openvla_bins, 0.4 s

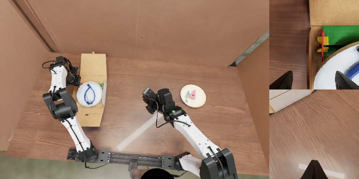R 60 66 808, -58 -17 79, 64 -70 31, 0. L -409 -35 947, -3 33 94, 100 3 3, 50. Camera 932, 2 -44 -90

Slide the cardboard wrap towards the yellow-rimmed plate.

128 128 128 128 128 128 0 129 127 129 127 130 129 115
